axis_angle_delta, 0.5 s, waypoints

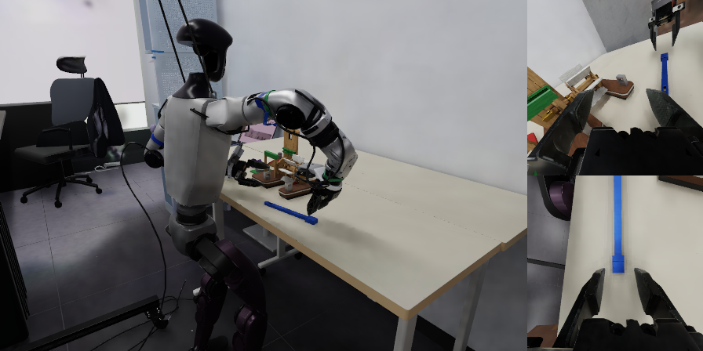R 180 -274 42, -6 42 -91, 99 16 1, 38. L 186 -31 69, 63 -77 -11, -73 -54 -41, 73. Camera -405 -848 424, 55 76 -33, 81 -59 0

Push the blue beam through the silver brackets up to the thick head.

right position: -0.2 1.1 -3.0; rotation: -0.84 0.49 0.24 0.9; gripper: 3.7
left position: 0.0 0.0 0.0; gripper: 7.5
